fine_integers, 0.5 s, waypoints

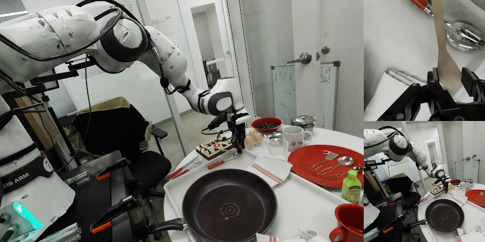R 687 135 70, 0 0 -100, 85 53 1, 37. Camera 259 -473 548, 28 90 -34, 89 -38 -27
68658,13539,7016,15252,27446,76,3652

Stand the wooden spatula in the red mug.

68064,12082,8824,15213,27364,-182,49
